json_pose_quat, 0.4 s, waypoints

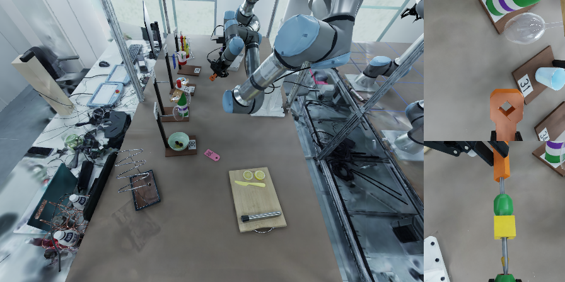R 323 -142 256, -2 47 -88, 85 -45 -26, 24. L 401 16 274, 33 -40 -85, 74 -44 50, 22. Camera 403 1107 996, 1 -59 -80, -100 -4 2
{"right": {"position": [0.323, -0.142, 0.256], "rotation": [0.215, -0.846, -0.476, -0.110], "gripper": 0.024}, "left": {"position": [0.401, 0.016, 0.274], "rotation": [0.266, 0.848, 0.455, 0.053], "gripper": 0.022}}

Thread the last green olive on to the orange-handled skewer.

{"right": {"position": [0.326, -0.136, 0.257], "gripper": 0.000}, "left": {"rotation": [0.266, 0.848, 0.456, 0.053], "gripper": 0.000}}
